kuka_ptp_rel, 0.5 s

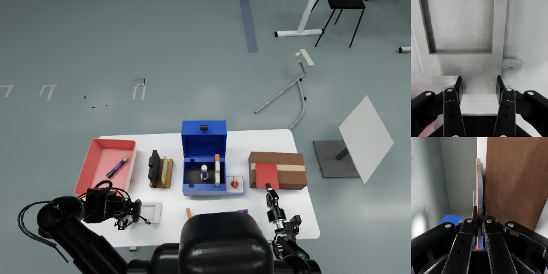R joints -21 -23 60 93 -54 -17 32, 351 -292 98, 99 8 -8, -8 -1 -100, 6. L joints -92 50 55 -98 139 -20 -22, 250 376 16, 1 9 -100, -100 5 0, 45. Camera 32 2 1157, 49 -1 -87, -3 -100 -1

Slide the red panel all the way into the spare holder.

R: PTP_REL {A1 -0.90, A2 -1.36, A3 0.51, A4 3.33, A5 0.29, A6 -1.03, A7 -1.68}
R: GRIP(0.0)
L: PTP_REL {A1 -5.04, A2 2.52, A3 1.41, A4 -2.95, A5 0.85, A6 -0.75, A7 -2.73}
L: GRIP(0.0)
